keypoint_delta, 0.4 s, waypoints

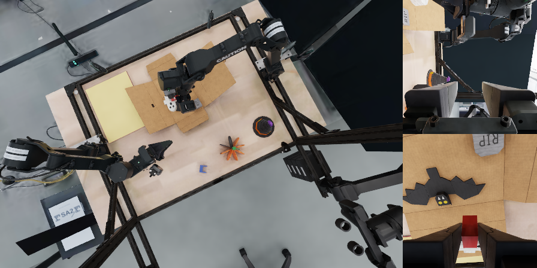R -106 745 228, -35 93 -14, 34 -1 -94, 18. L -129 664 25, 82 0 57, -1 -100 1, 35. Camera 871, -1 100 9, 100 1 0

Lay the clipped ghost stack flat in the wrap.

R495570641491491462484491498 L500500500500495500500504500
